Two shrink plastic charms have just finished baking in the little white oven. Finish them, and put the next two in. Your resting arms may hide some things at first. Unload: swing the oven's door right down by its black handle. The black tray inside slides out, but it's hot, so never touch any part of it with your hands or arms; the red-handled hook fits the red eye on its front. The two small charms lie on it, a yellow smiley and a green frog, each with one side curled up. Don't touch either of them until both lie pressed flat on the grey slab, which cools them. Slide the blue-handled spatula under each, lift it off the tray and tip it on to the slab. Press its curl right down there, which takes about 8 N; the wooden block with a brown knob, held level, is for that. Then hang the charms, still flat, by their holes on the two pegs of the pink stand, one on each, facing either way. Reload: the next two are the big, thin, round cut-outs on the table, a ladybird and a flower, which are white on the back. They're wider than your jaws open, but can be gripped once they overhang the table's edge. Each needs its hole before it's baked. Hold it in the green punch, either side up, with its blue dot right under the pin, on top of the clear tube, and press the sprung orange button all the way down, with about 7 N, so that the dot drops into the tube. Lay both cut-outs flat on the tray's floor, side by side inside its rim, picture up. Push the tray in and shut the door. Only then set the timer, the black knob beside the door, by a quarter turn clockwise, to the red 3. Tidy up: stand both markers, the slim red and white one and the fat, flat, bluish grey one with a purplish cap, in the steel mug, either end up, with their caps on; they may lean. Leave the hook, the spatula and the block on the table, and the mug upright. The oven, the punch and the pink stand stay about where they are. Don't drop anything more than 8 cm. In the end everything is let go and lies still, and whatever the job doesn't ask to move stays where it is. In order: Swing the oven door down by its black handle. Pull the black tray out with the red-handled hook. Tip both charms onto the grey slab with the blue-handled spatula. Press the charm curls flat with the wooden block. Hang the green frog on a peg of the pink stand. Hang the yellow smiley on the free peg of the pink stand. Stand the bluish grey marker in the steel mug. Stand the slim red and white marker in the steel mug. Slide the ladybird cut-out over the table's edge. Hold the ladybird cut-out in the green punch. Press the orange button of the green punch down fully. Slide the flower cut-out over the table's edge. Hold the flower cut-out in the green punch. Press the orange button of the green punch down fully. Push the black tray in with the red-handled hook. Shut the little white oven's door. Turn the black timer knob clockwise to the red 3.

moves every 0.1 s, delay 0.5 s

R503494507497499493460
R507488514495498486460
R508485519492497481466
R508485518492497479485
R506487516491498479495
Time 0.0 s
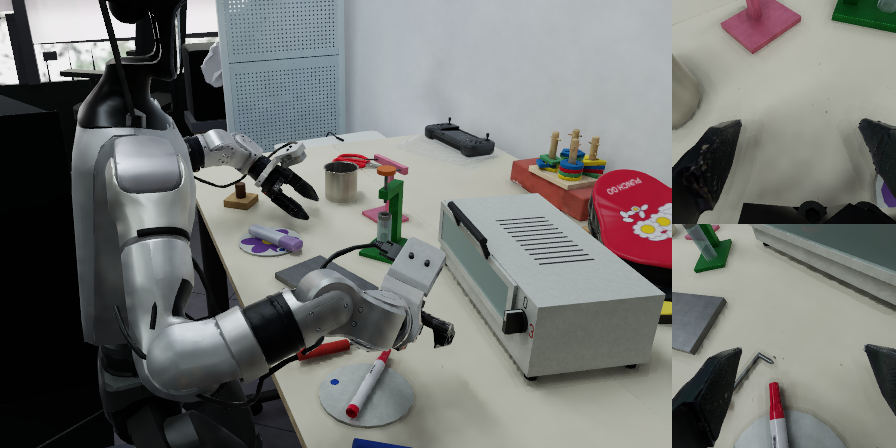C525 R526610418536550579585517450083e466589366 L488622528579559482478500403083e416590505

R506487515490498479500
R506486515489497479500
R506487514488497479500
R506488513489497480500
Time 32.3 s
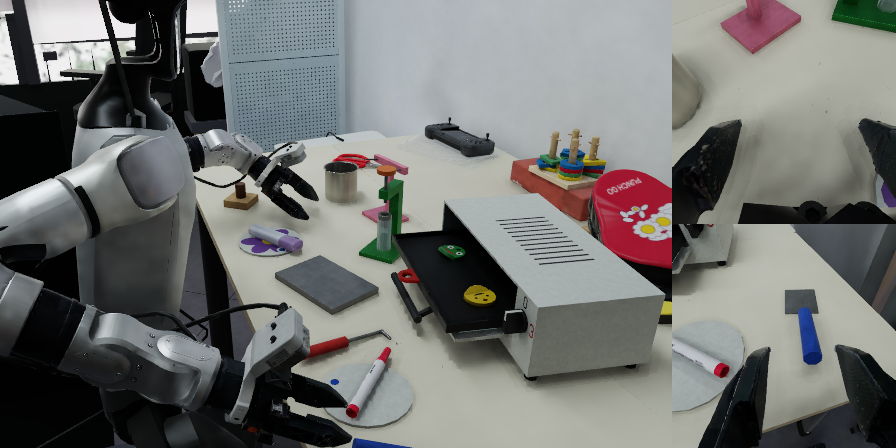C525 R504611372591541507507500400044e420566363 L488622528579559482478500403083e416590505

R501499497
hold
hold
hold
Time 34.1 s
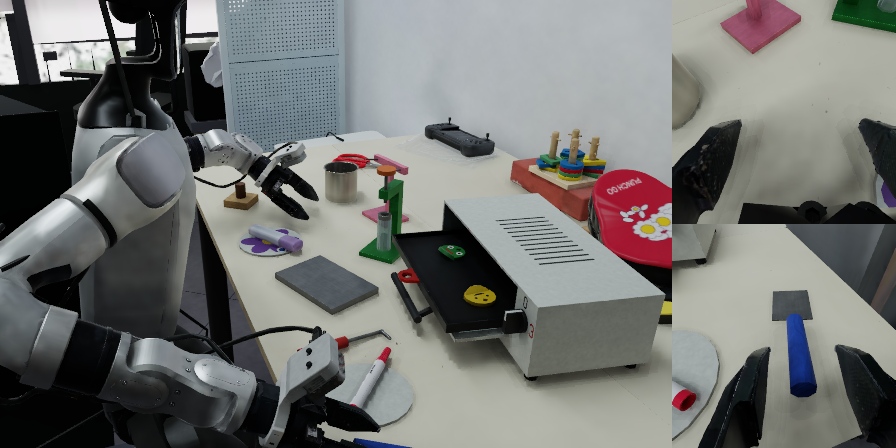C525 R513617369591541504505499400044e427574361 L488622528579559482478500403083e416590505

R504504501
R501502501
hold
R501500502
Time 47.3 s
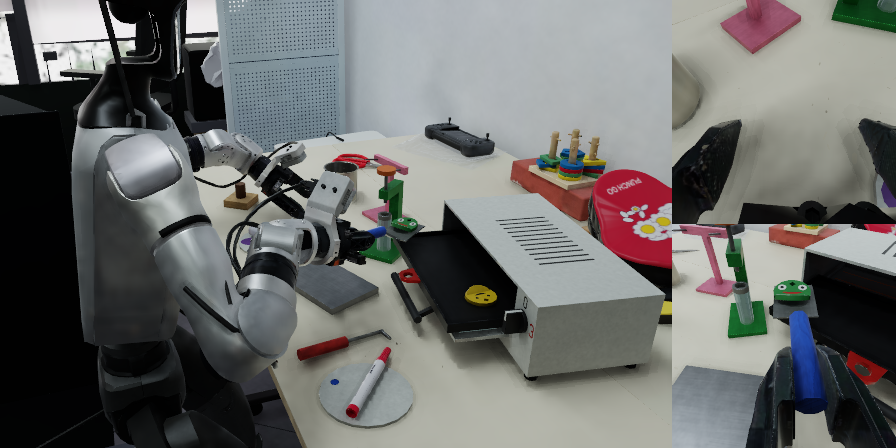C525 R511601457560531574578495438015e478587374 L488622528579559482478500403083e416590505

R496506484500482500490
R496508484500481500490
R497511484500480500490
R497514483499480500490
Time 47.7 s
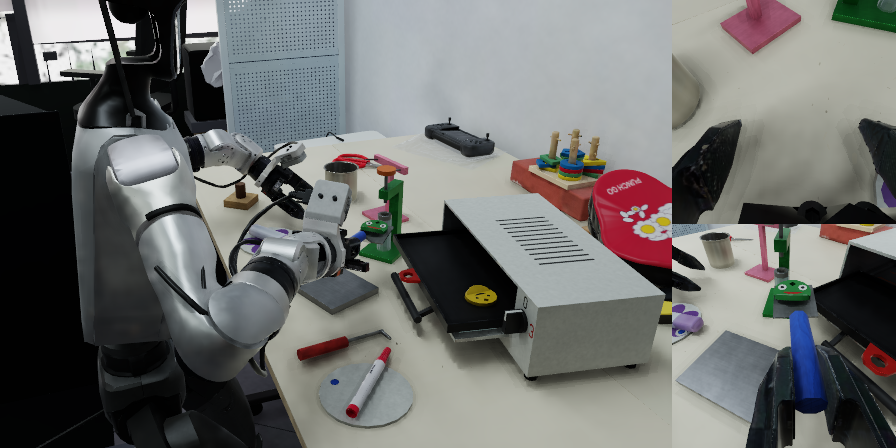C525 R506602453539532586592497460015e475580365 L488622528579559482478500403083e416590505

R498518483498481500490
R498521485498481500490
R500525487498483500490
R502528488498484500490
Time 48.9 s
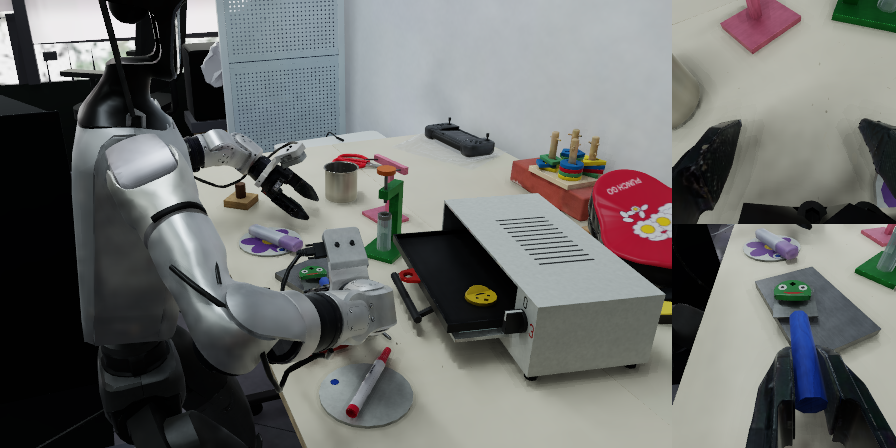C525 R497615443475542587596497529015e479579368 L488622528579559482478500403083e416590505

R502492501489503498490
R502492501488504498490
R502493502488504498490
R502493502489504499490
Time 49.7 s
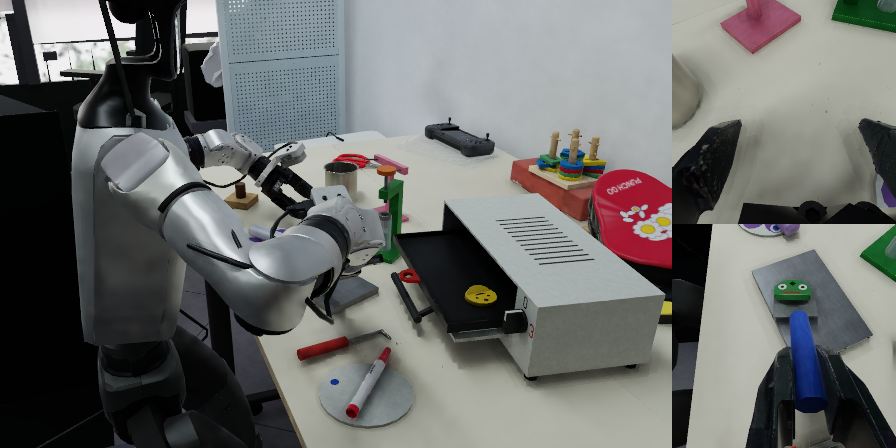C525 R496609447480568571595496530015e487570371 L488622528579559482478500403083e416590505

R507500491499504501490
R509499485499503501490
R510499480500503501490
R510499480500503501490
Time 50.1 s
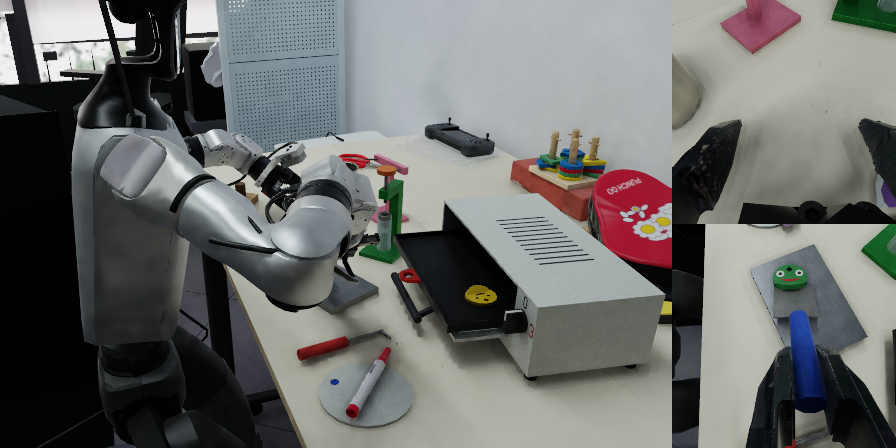C525 R495606449483576562595496530015e492567376 L488622528579559482478500403083e416590505

R510498487501503500490
R509498489505503501490
R509498490508503503490
R510496490510503503490e484504485
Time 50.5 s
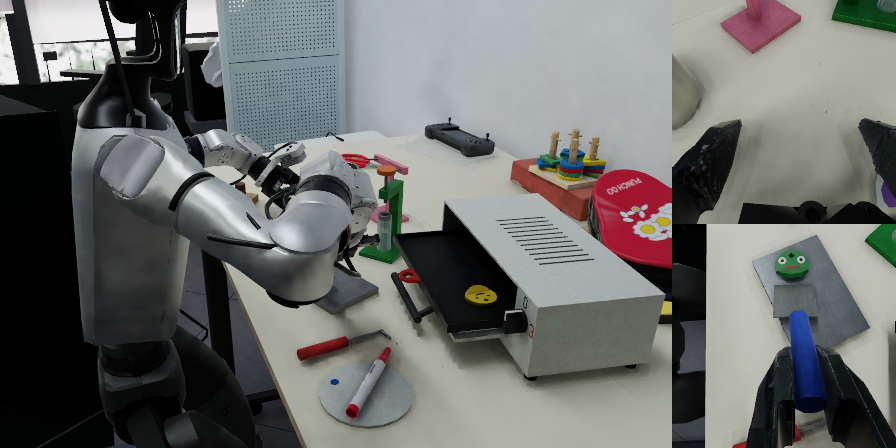C525 R496606446483578560595498530015e491565375 L488622528579559482478500403083e416590505

R511494495508503501490e490504491
R511493495508503500490
R512494494509503500490
R511496491510503501490
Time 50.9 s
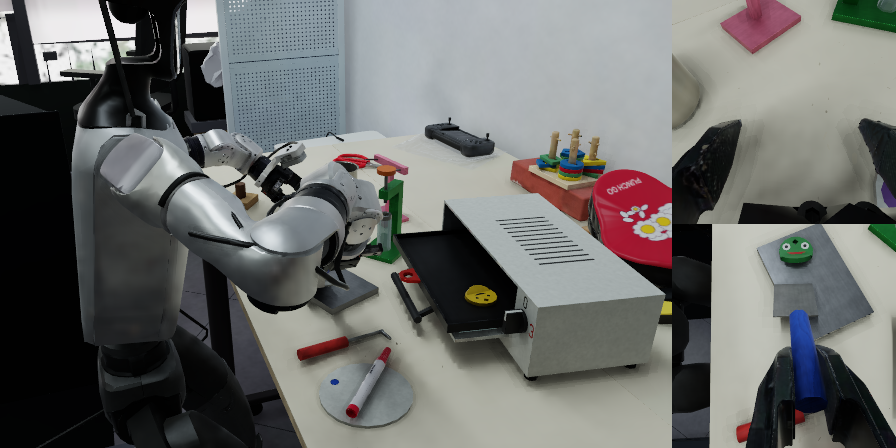C525 R496607441481576562595499530015e488564370 L488622528579559482478500403083e416590505

R511495493509502501490
R511495495506502500490
R510496497503503499490
R508497497501503499490
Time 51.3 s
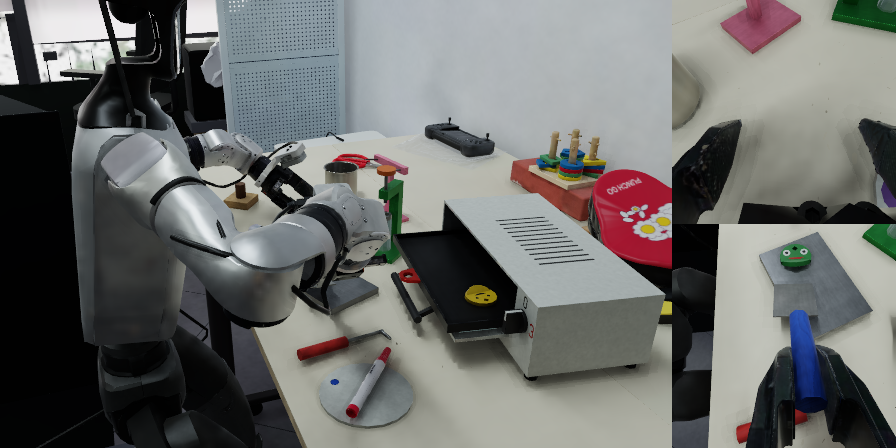C525 R497607439479570569596500529015e484565366 L488622528579559482478500403083e416590505

R507497497501503500490
R507497497501503500490
R507497497501503500490
R505498498
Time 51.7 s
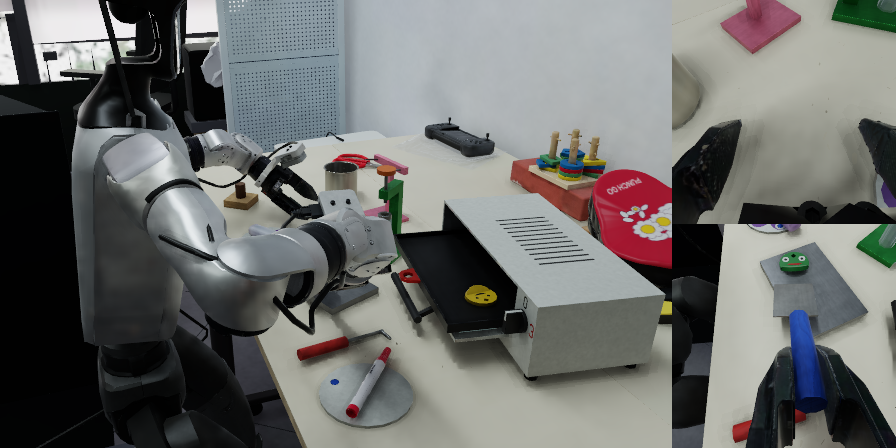C525 R498606437478563574596499530015e481566364 L488622528579559482478500403083e416590505

R503499499
hold
hold
hold
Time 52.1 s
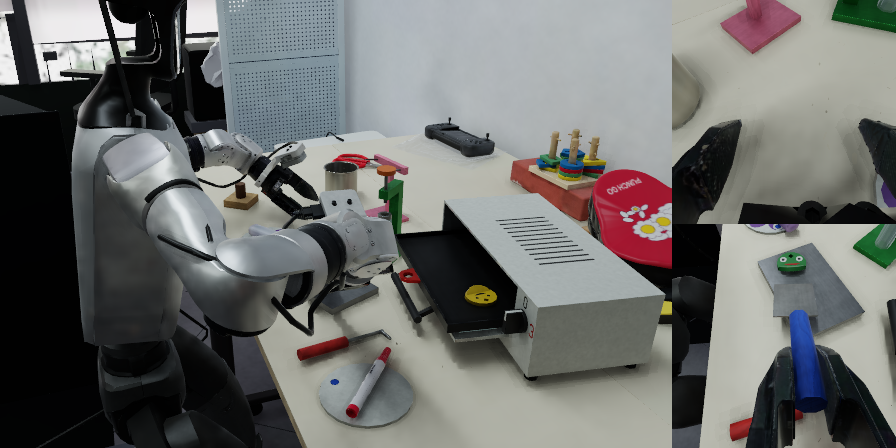C525 R498606437478563574596498529015e481566364 L488622528579559482478500403083e416590505

hold
R506491502501508500490
R512482503502516500490
R514478504503521500490
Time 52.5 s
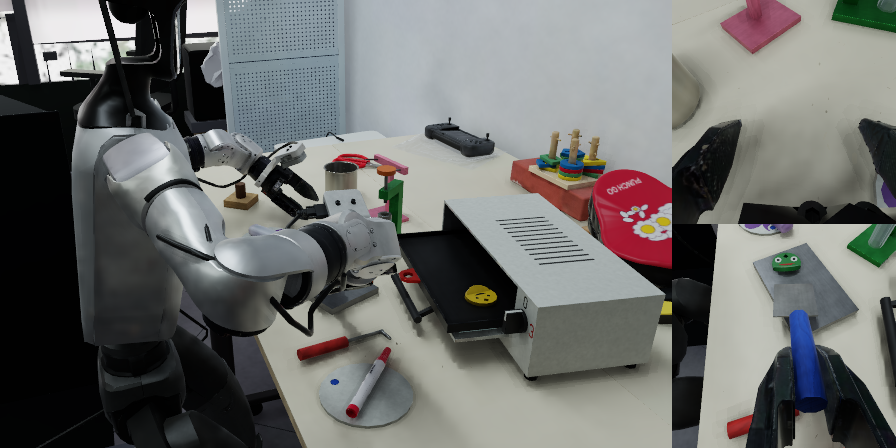C525 R500606436480563575596498527015e481566364 L488622528579559482478500403083e416590505

R512479505504521501490
R511482505504521501490
R510485505504521501490
R509488504504521500490
R509489503504521500490
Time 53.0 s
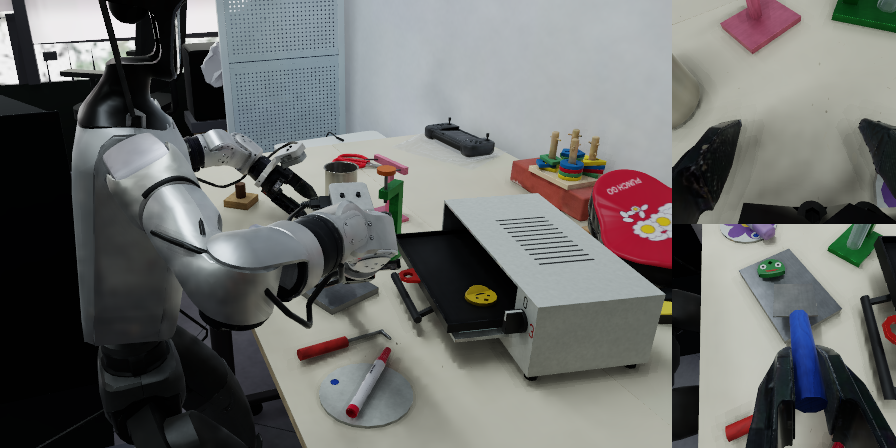C525 R503602437490562578599498515015e480563363 L488622528579559482478500403083e416590505

R510491503504522500490
R510493503504522500490
R509496502504522501490
R508497502504522501490
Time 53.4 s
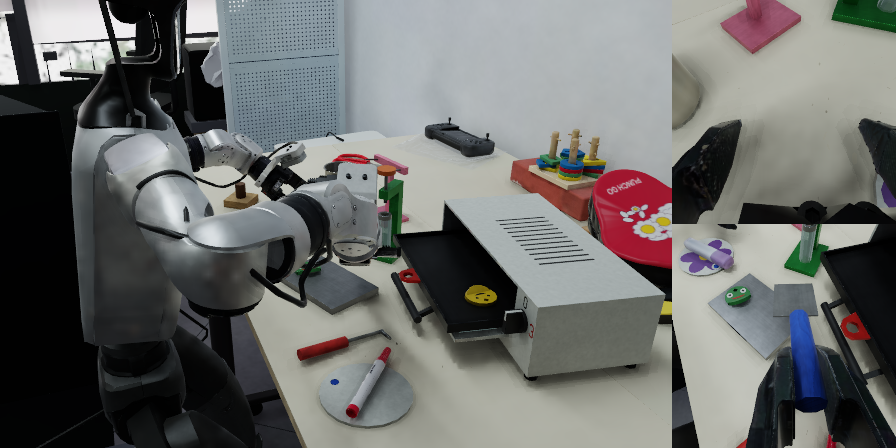C525 R507596438511558581599498488015e477559361 L488622528579559482478500403083e416590505

R509499502504522501490
R509500502504521500490
R509503501503521500490
R509505501503521500490e509529511
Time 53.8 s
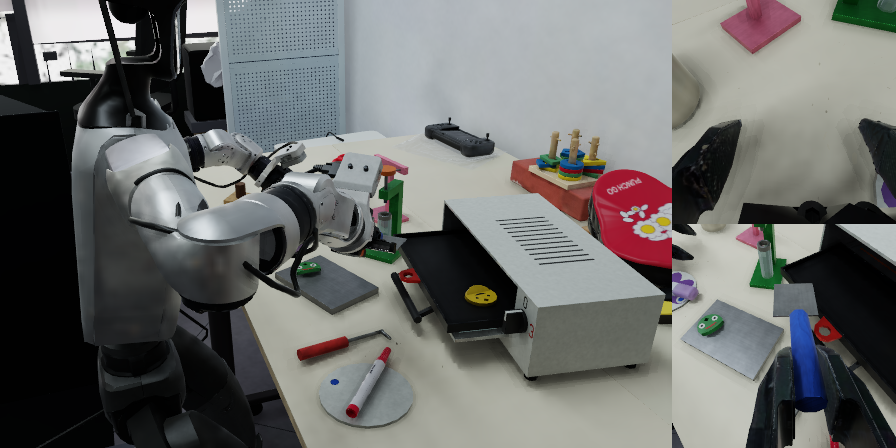C525 R511593439533554577592499462015e476558361 L488622528579559482478500403083e416590505

R509507501503521501490e509532514
R509508500502521500490
R510509500501520499490
R510509501502519499490
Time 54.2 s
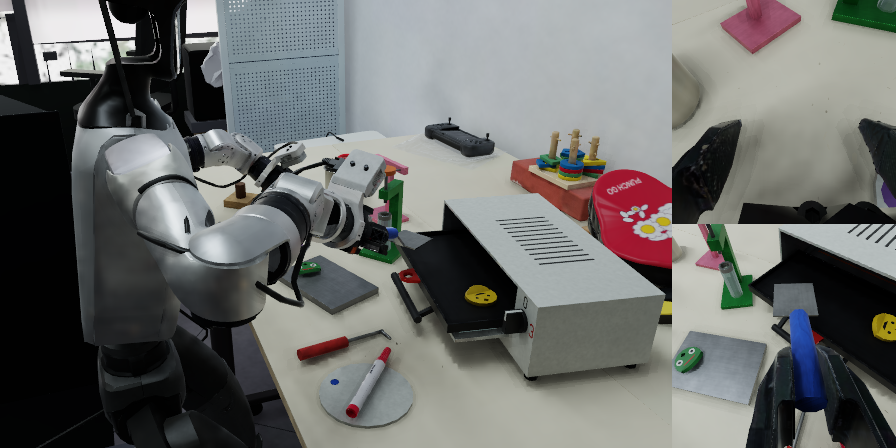C525 R515592440553550569579502438015e478563362 L488622528579559482478500403083e416590505

R508507499501513498490
R508506499500510498490
R507504500500508498490
R506505502501507499490
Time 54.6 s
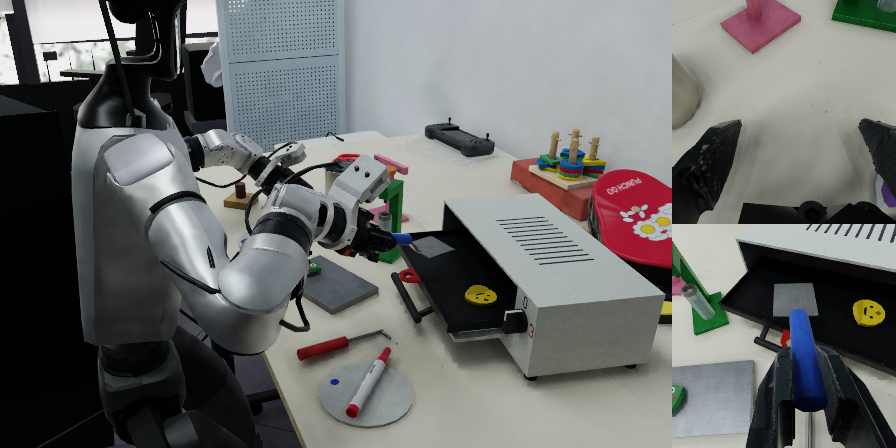C525 R519595441568549555560507420015e481574367 L488622528579559482478500403083e416590505

R506504501501507498490
R506504502501507498490
R505503502500506498490
R503501502500503498490
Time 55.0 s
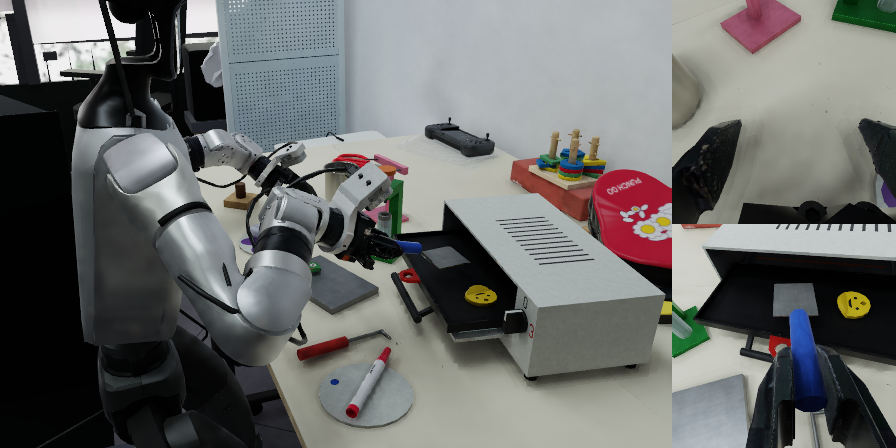C525 R522598441576548544546508411015e482581372 L488622528579559482478500403083e416590505

R501498502
R500497503
R499497503
R499497503
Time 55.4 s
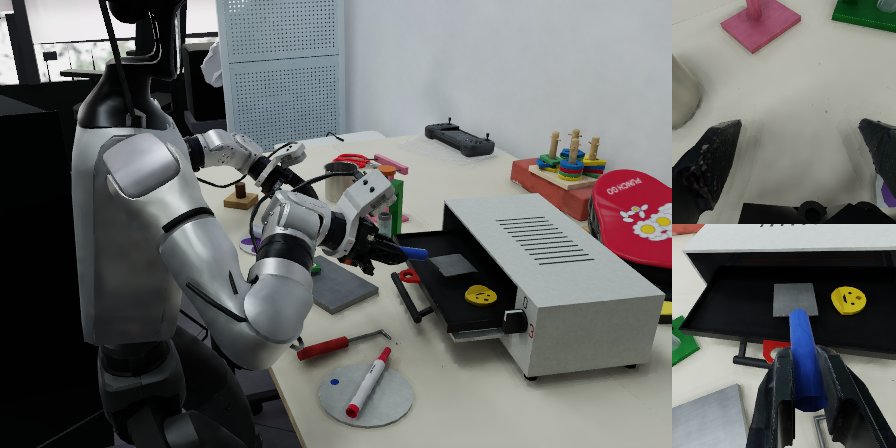C525 R524600441579548538538510408015e482584375 L488622528579559482478500403083e416590505

R499497502
R499498502
R499498502
hold
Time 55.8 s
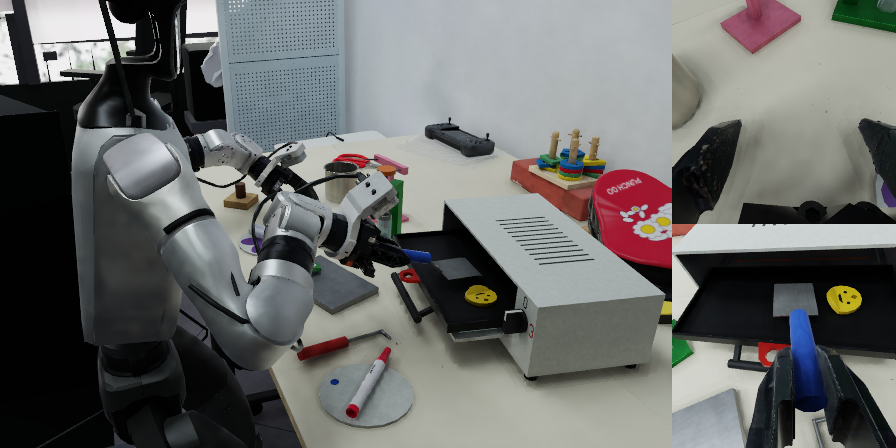C525 R525601440581548535535509407015e482585376 L488622528579559482478500403083e416590505

hold
hold
hold
R500505499500501499490
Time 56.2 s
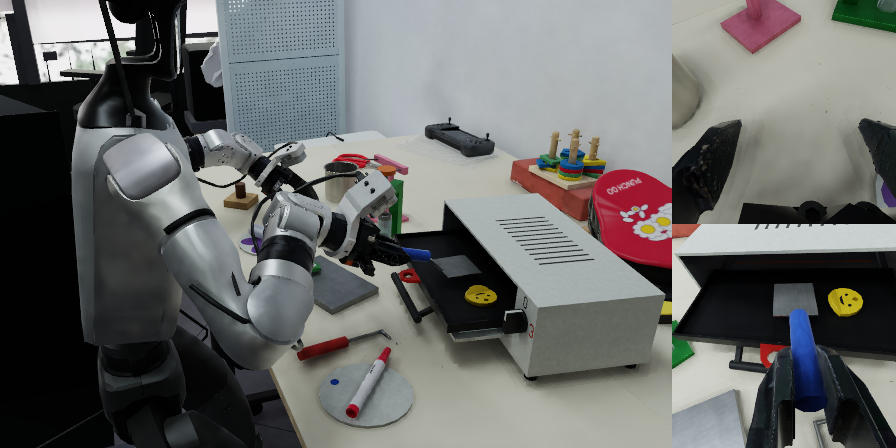C525 R525600441581547535535509407015e483586376 L488622528579559482478500403083e416590505

R500508498501502498490
R501510496501503498490
R503510496501503498490
R502509496
R502509496500501499490
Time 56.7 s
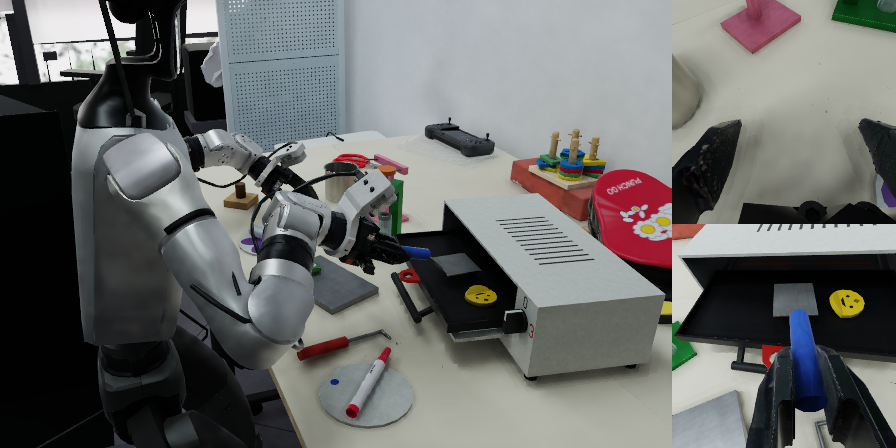C525 R524600441581546536536509407015e483586376 L488622528579559482478500403083e416590505

R502509496
R502507496
R501505497
R500503498
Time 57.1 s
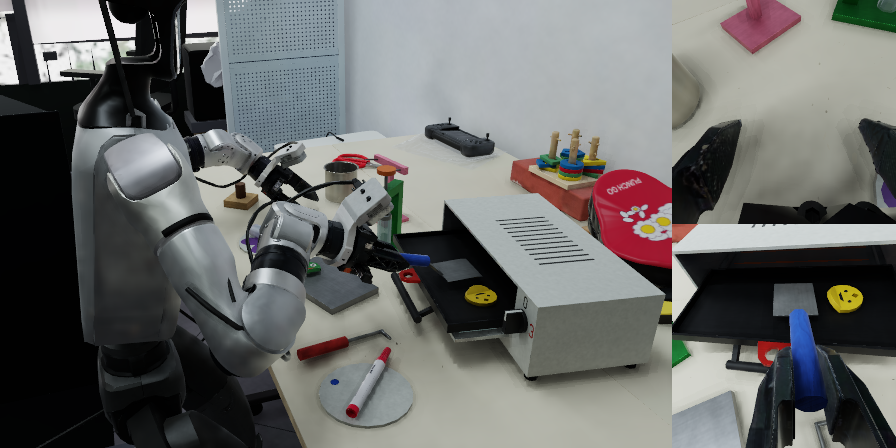C525 R524602441583544534534509406015e480588376 L488622528579559482478500403083e416590505

R500503498
R500503498
R500503498
R500502499
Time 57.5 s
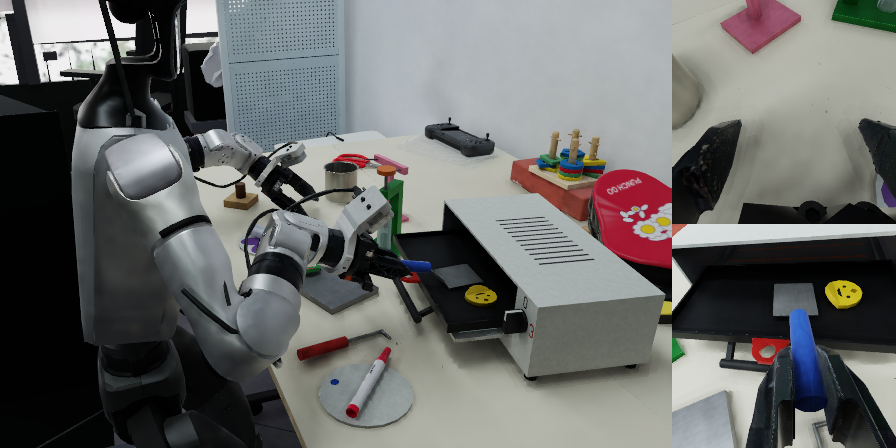C525 R525605440584543534534509406015e479589375 L488622528579559482478500403083e416590505

hold
hold
hold
hold
R502501496
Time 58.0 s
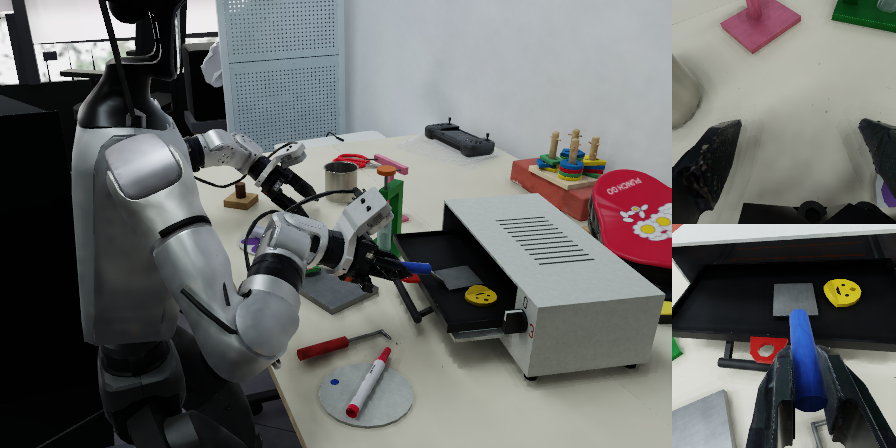C525 R525605440584543534533509406015e479589375 L488622528579559482478500403083e416590505

R504502493
R505501491
R505502491
R505502489500503500490
R506502487500505500490
R506502483499506500490
R506502482498505500490
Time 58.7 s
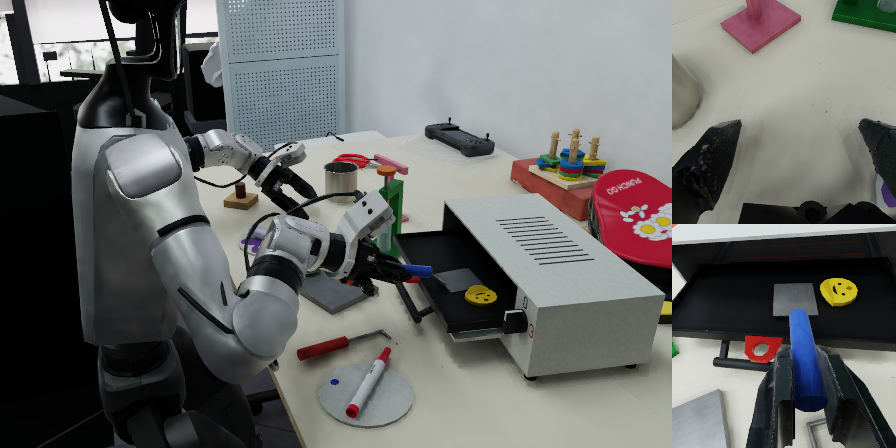C525 R525606438584543534534509406015e478588374 L488622528579559482478500403083e416590505

R505502484498505500490
R502502491
R502502493
R502502491499503501490
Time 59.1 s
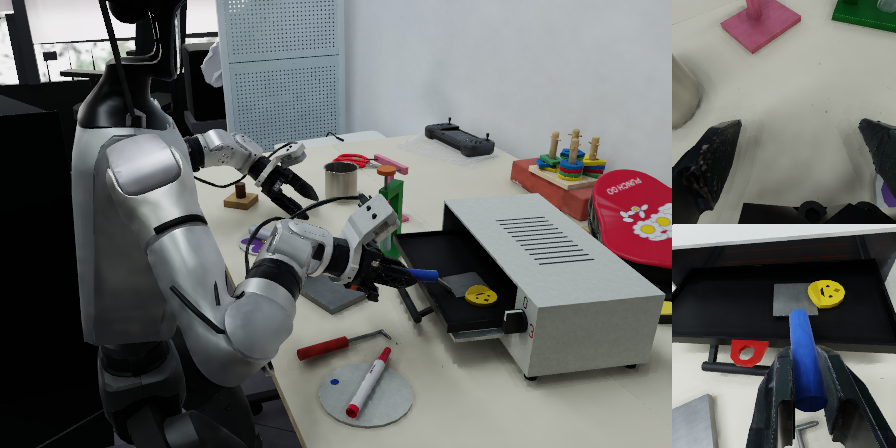C525 R527606435585542532531510405015e477587372 L488622528579559482478500403083e416590505

R502502490499503501490
R502502490499503501490
R502502490499503501490
R501502493
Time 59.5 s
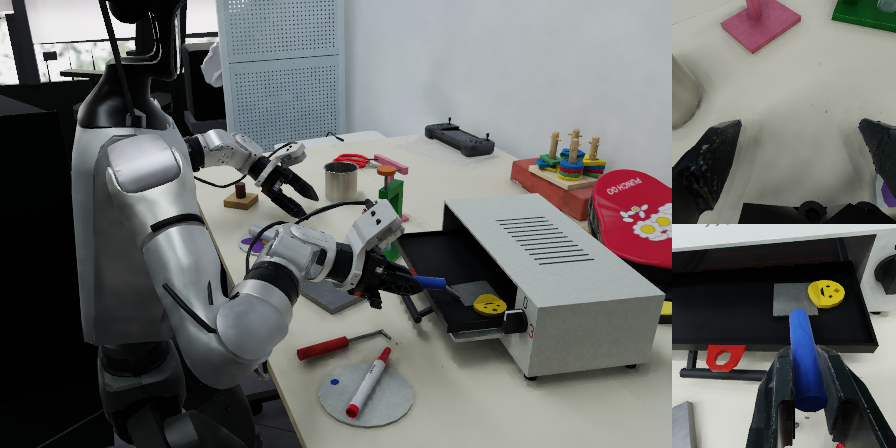C525 R529606431586542528527508404015e476586370 L488622528579559482478500403083e416590505

R500502496
R500502498
R500502498
R500502498
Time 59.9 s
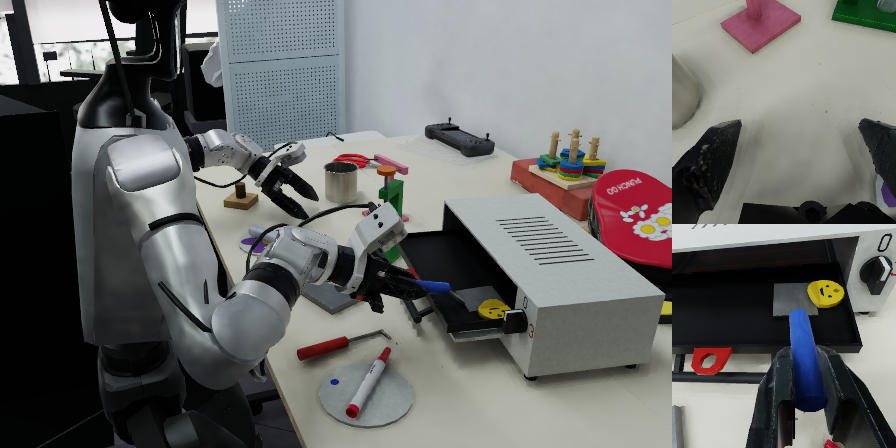C525 R530606428587542525524508403015e475585369 L488622528579559482478500403083e416590505

R500501498
hold
hold
hold
hold
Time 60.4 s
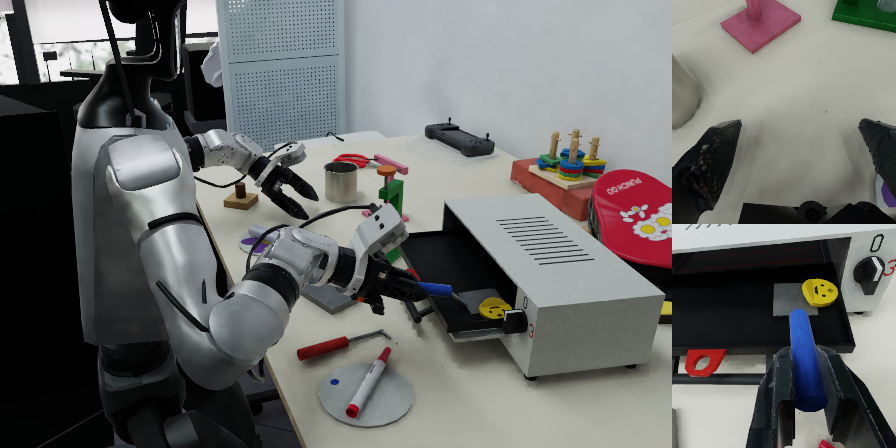C525 R530606427588542524523507403015e475585368 L488622528579559482478500403083e416590505

hold
R501501496499501500490
R502502492498502500490
R503502489497503500490
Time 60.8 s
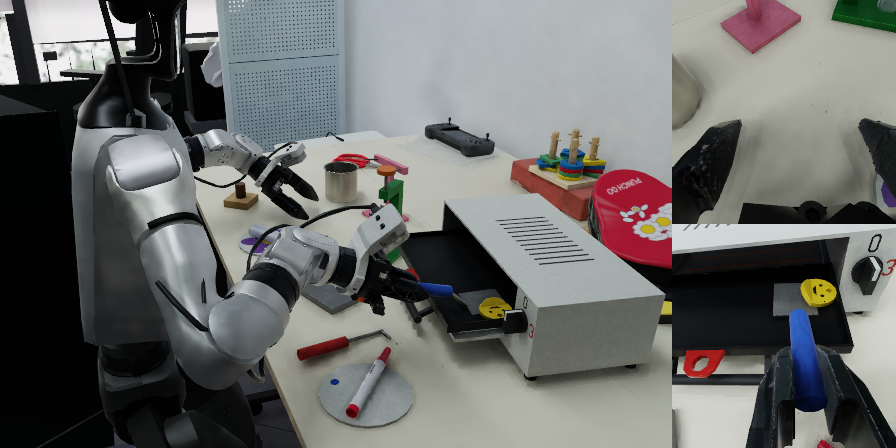C525 R530606426587542524523508403015e475585368 L488622528579559482478500403083e416590505

R503502489497503500490
R502501491
R501501495
hold
R499499501497500497490
R499498502493500495490
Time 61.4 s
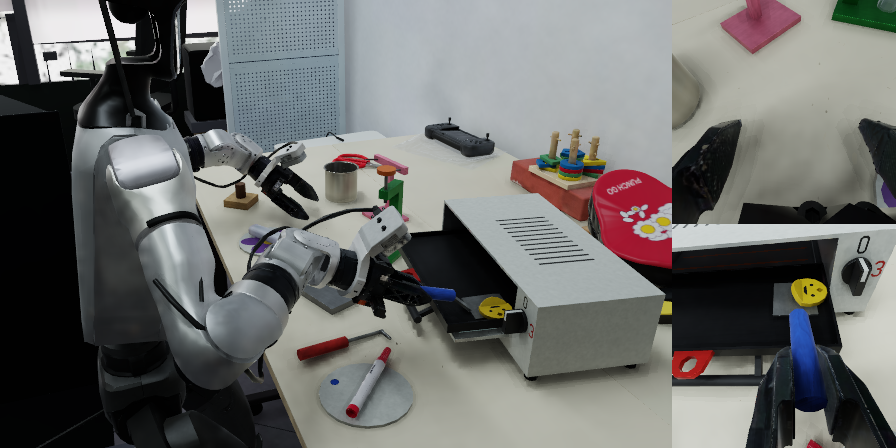C525 R531606424588542521521505402015e474584367 L488622528579559482478500403083e416590505

R495495502495498490490
R494491502499496487490
R496490502502497490490
R500489503502498493490
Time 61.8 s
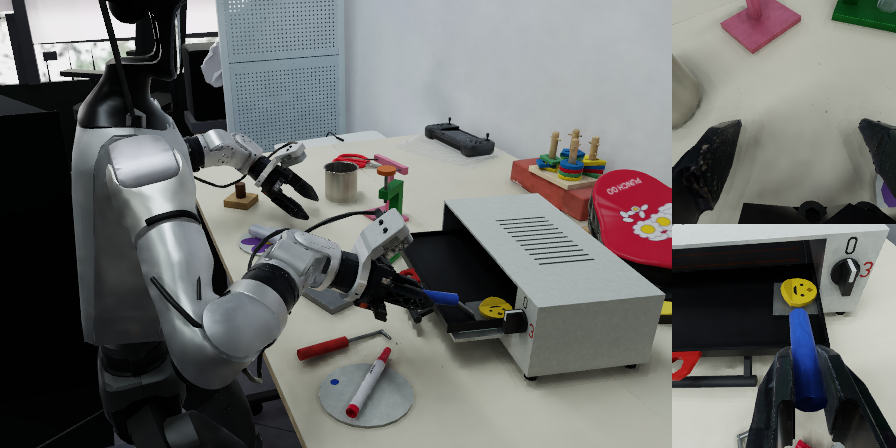C525 R531606422588543519519503402015e474583366 L488622528579559482478500403083e416590505

R501490504502499496490
R501493503502499497490
R501494504502499497490
R501494504502499497490
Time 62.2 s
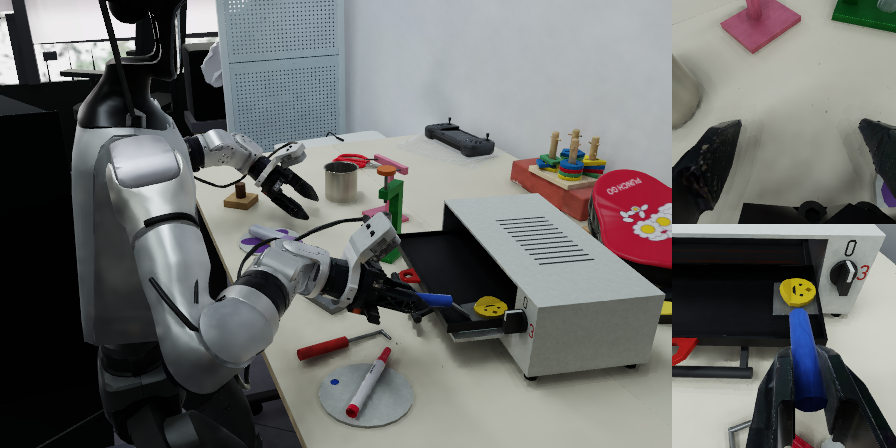C525 R529607422591537518521496402015e472584366 L488622528579559482478500403083e416590505

R500495503
R500497502
R500497502
R501498501
